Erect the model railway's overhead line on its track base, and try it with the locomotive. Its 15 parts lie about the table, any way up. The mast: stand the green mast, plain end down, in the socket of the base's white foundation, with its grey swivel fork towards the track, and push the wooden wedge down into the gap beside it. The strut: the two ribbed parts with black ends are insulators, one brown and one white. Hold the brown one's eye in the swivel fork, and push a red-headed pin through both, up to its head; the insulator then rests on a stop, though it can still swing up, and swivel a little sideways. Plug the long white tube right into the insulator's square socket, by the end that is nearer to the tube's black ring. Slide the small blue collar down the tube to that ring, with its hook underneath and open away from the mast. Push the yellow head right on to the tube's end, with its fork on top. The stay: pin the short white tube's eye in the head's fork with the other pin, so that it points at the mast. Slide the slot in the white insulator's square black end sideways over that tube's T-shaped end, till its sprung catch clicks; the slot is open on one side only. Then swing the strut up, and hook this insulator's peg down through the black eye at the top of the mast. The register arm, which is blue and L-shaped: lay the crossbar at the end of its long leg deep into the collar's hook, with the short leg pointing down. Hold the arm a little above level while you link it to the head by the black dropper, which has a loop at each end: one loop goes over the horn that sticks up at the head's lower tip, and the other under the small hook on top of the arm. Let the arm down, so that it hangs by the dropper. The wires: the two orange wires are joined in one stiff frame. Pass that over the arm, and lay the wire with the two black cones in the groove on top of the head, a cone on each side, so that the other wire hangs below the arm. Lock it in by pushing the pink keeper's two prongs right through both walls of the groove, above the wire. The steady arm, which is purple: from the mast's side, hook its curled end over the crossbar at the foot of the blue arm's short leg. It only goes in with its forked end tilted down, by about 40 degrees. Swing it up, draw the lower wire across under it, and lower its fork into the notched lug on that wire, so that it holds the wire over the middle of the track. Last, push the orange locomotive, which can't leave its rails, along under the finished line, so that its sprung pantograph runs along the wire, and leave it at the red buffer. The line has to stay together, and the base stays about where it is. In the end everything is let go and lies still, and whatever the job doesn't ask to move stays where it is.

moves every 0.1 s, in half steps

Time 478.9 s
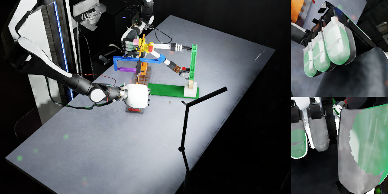C545 R488745507508536593402486513048 L496749571545564438419500442000

R513512513490484485500
R509510511491486487500
R507510511491486489500
R507510513493486489500
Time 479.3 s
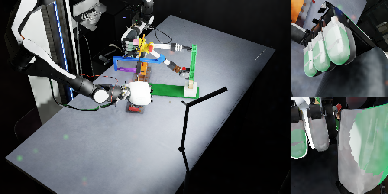C545 R490747509502542591400495504048 L496749571545564438419500442000

R509510511493486489500
R507508507495492492500
R504504504
hold
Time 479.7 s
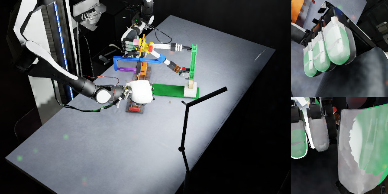C545 R491748510499544590400500499048 L496749571545564438419500442000

hold
hold
L505508491
L510518483
L508514481
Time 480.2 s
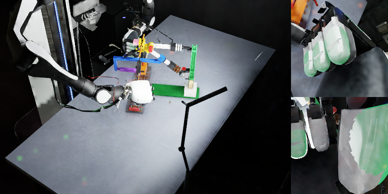C545 R491748510499545590400500499048 L497750569545564437419500442000

L500508482
L493504475
L492506465
L490506459
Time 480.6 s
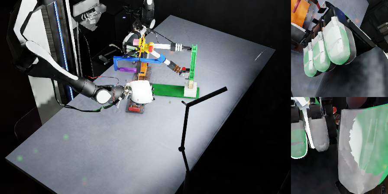C545 R491748510499545590400500499048 L497751564545563437419500442000

L490506459
L490506459
L490504459
L490502459
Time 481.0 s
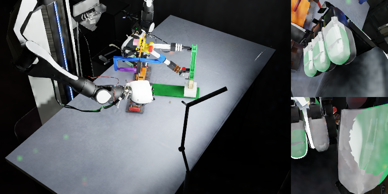C545 R491748510499545590400500499048 L496751556545564437419500441000

L490502459
L490502459
L490502459
L488502459
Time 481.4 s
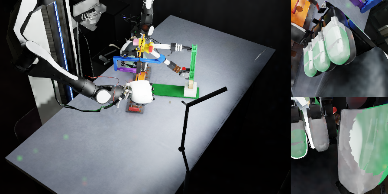C545 R491748510499545590400500499048 L495751548545564437419500441000

L488502459
L491502473
L491502477
L491502477
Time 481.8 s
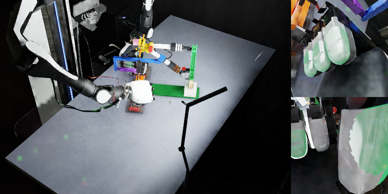C545 R491748510499545590400500499048 L494751543545564437419500441000

L491502475
L492502483
L493504487
L493502487
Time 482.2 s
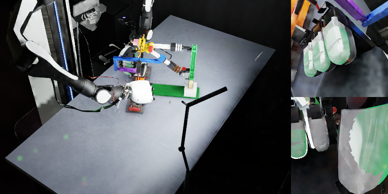C545 R491748510499545590400500499048 L494751539545564437419500441000

L492502485
L492502483
L494502483
L495502488
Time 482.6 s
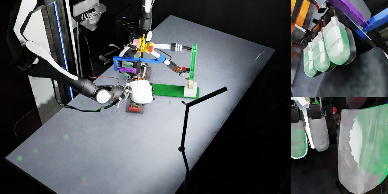C545 R491748510499545590400500499048 L493751537545564438419500441000

L493502495
L494504499
L496504498
L496502498
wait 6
R498510520 L501500514502500500500
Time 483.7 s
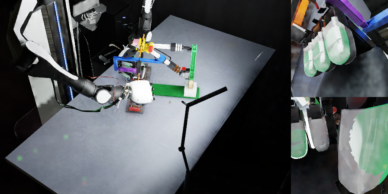C545 R491748510500545589400500500048 L493751536545564438419500441000

R496522541 L503500528
R495522549 L505500544
R493518547 L509500549
R497510530 L510500541
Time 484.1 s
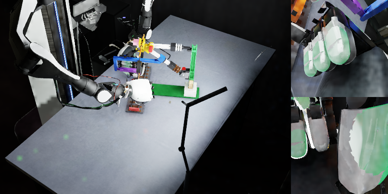C545 R491752516500545589400500500048 L492752543544565438419500442000

R498504516 L508496533
R497502508 L507494527
R498500504 L505494526
R498500504 L504494522
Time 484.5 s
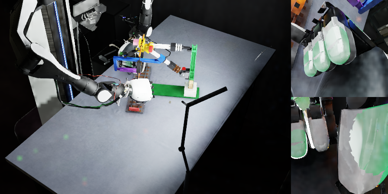C545 R491752517500545589400500500048 L493751547544565438419500442000

L504494520
L504494520
L504494520
L502494518
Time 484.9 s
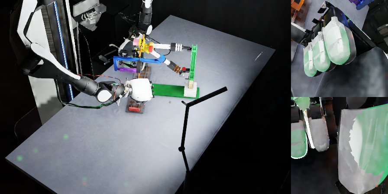C545 R490752517499545589400500499048 L493751550544565438419500442000

L503496510
L503498506
L504498504
L504498504
L504498502
L502498502
hold
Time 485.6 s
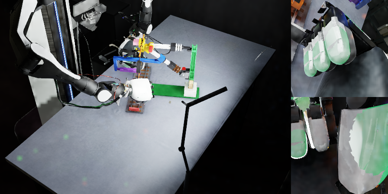C545 R490752518499545589400500499048 L493750551544564438419500442000

hold
hold
hold
R500500500500500500480
R500500500500500500480
